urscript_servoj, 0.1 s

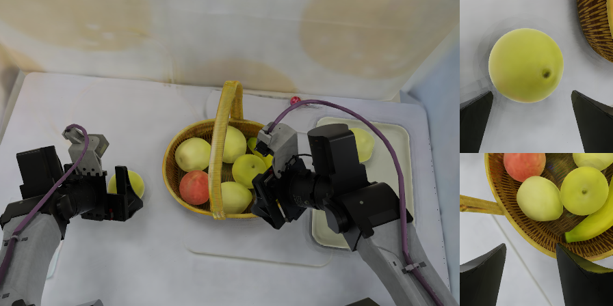R joints 18 64 49 -38 -31 -14, 226 -72 150, 34 64 -69, 73 -64 -25, 55. L joints 15 73 34 -25 33 13, 253 211 52, 51 -42 -75, -20 -91 37, 87. Camera 3 4 864, 40 -2 -92, -1 -100 2
servoj([0.3191, 1.1123, 0.8516, -0.6592, -0.5335, -0.2419]) # right
rq_move(94) # right
servoj([0.2689, 1.2682, 0.5946, -0.4280, 0.5741, 0.2213]) # left
rq_move(1) # left

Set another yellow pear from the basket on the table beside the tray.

servoj([0.3649, 1.1565, 0.8943, -0.6516, -0.3739, -0.0930]) # right
rq_move(52) # right
servoj([0.2921, 1.1746, 0.7126, -0.5590, 0.6170, 0.2832]) # left
rq_move(0) # left
